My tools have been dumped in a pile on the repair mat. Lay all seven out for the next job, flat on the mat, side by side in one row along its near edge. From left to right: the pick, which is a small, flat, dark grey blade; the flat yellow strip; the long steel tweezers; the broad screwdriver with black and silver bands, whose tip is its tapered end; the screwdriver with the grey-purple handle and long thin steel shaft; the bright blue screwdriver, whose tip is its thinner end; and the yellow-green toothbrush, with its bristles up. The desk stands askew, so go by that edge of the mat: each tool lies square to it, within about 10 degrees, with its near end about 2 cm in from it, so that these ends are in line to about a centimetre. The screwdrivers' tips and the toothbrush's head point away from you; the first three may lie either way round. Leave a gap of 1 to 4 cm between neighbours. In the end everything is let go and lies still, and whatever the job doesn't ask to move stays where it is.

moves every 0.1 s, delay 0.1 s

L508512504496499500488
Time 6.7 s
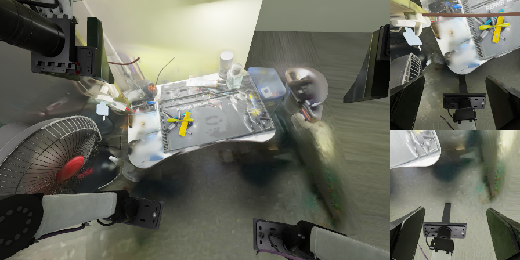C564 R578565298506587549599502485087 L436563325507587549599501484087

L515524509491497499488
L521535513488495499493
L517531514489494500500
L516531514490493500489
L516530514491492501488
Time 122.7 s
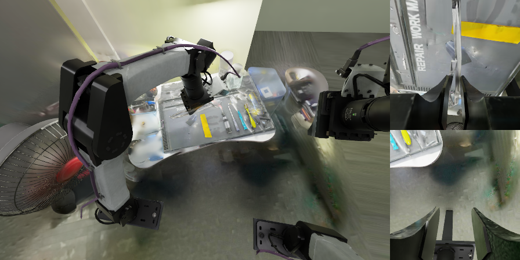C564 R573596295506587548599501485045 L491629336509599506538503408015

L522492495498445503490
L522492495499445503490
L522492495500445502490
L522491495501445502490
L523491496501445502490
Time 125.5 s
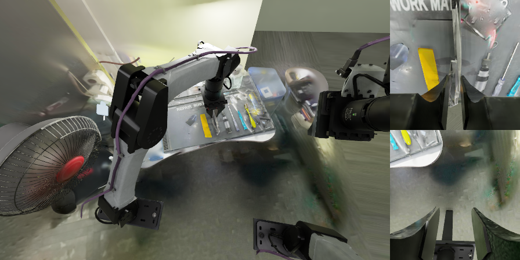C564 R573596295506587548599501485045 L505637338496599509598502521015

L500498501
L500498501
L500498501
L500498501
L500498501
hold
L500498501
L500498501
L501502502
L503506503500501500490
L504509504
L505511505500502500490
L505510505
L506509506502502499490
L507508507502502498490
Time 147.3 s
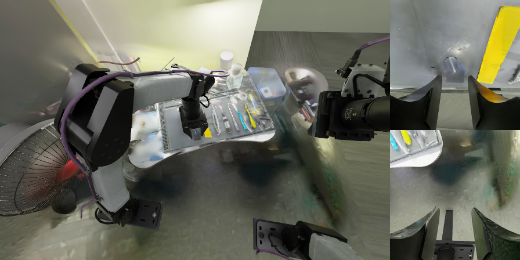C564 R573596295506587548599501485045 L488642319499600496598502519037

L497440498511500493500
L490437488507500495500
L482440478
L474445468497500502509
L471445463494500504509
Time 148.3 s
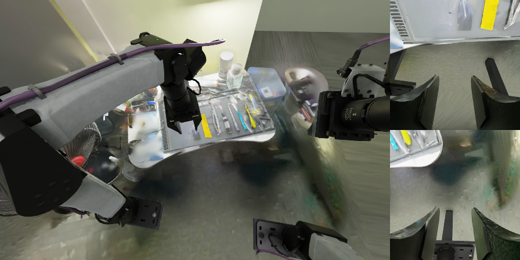C564 R573596295506587548599501485045 L483615312504600502598496518045

L493489494
L493489494
L493489494
L494489495
L495489496
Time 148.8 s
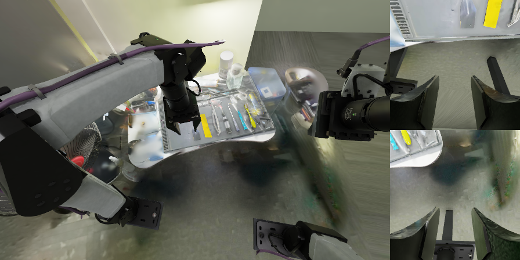C564 R573596295506587548599501485045 L482615311503600501598497518045

L495489497
L496491498
L497494499
L499497500
L499498501
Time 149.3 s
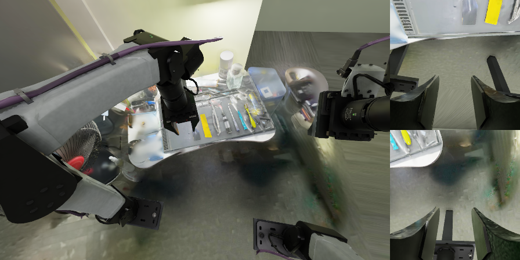C564 R573596295506587548599501485045 L481612310503600502598497518045

L499498501
L499498501
L500498501
L500498501
L500498501
L500498501
L500498501
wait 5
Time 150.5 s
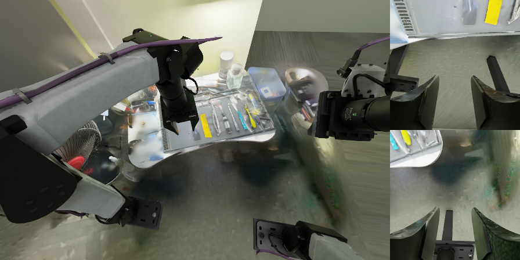C564 R573596295506587548599501485045 L481612311503600502598497518045

hold
hold
hold
hold
hold
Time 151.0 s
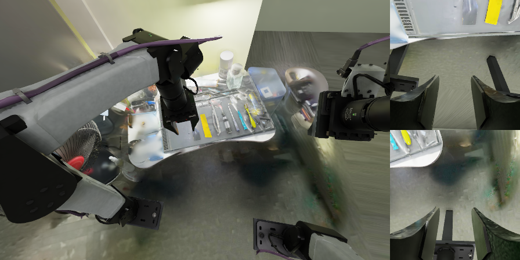C564 R573596295506587548599501485045 L481612311503600502598497518045

hold
hold
hold
hold
hold
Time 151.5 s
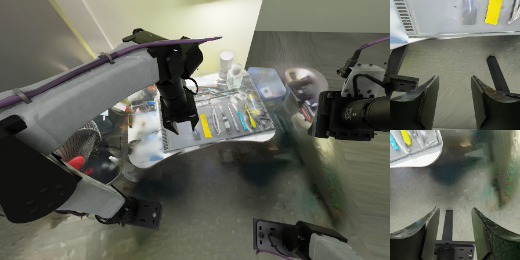C564 R573596295506587548599501485045 L481612311503600502598497518045

done
